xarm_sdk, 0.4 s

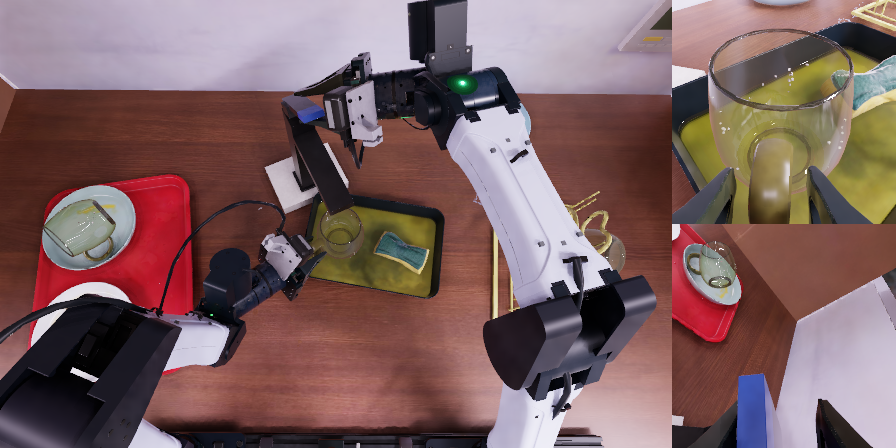R 473 45 313, 5 97 -25, 58 17 79, 29. L 345 45 67, 62 -71 -33, -76 -65 -1, 36. Camera 149 -1 707, 36 1 -93, 2 -100 0
right.set_servo_cartesian([472.8, 45.2, 313.0, 107.3, -33.8, 167.3])
right.set_gripper_position(259)
left.set_servo_cartesian([345.4, 44.7, 66.5, -177.9, -70.6, -51.2])
left.set_gripper_position(317)

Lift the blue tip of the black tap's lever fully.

right.set_servo_cartesian([479.0, 50.4, 325.4, 109.3, -36.7, 165.1])
right.set_gripper_position(249)
left.set_servo_cartesian([345.3, 44.7, 66.4, -178.0, -70.5, -51.1])
left.set_gripper_position(321)
